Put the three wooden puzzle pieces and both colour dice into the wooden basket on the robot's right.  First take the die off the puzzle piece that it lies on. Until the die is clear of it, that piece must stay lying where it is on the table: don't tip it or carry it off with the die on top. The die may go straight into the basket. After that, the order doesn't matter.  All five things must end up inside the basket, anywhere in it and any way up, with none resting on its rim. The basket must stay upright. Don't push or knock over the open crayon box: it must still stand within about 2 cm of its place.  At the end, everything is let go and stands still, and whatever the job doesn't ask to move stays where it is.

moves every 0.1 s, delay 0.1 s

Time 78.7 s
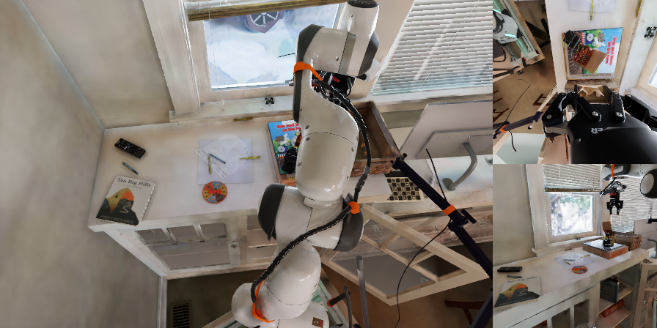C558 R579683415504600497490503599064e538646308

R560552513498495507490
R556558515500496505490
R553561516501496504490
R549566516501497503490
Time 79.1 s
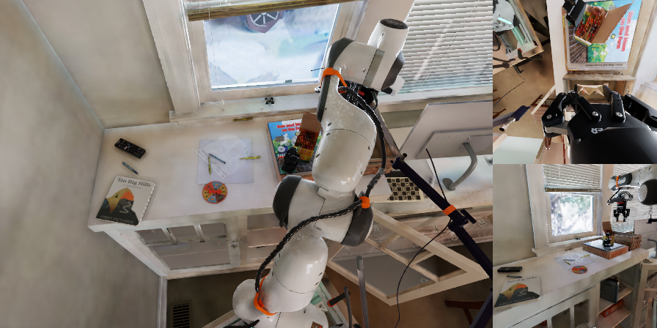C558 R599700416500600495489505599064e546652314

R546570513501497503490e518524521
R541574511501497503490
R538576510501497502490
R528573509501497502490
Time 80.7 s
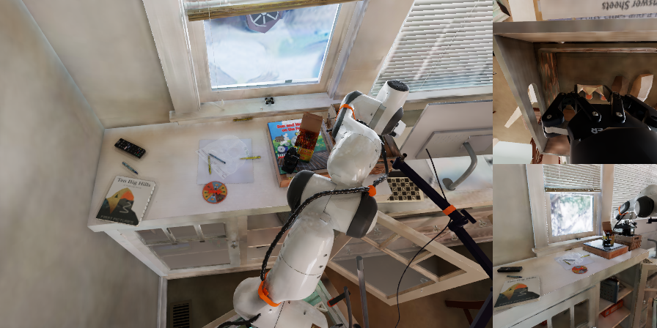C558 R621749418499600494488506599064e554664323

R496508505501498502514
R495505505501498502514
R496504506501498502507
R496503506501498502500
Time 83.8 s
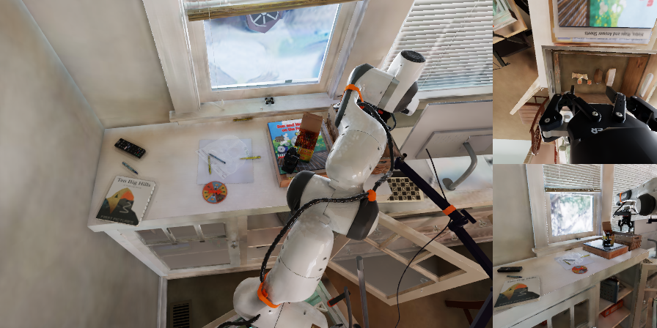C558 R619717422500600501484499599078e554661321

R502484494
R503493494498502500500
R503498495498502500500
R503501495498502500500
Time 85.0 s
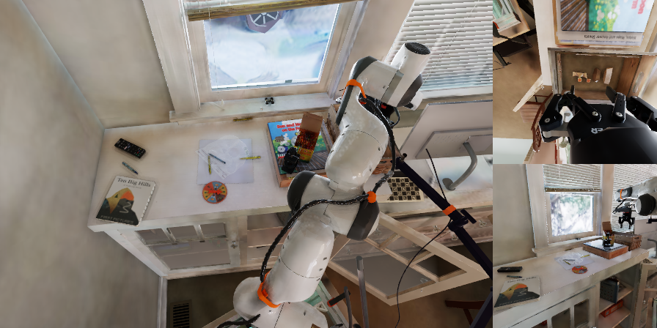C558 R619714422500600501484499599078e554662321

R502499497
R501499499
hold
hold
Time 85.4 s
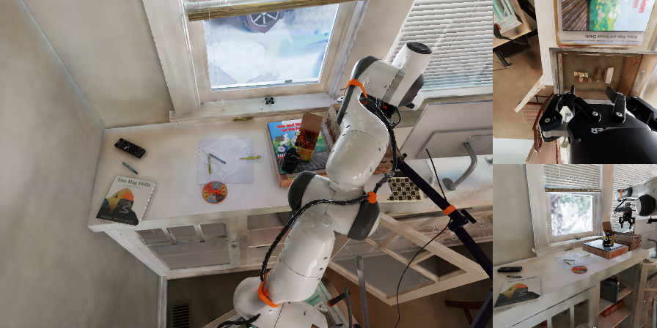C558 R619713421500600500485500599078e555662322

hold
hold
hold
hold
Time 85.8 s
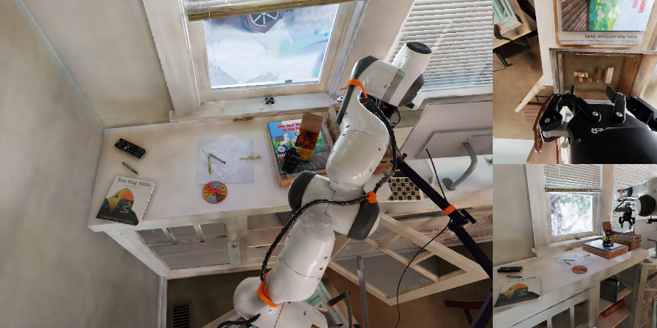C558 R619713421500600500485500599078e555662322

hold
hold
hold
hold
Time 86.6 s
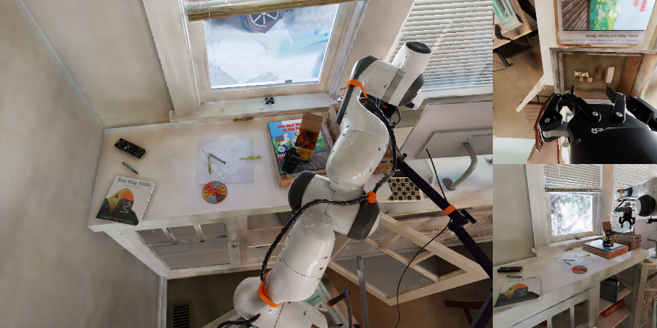C558 R619713421500600499486501599078e555663322

done
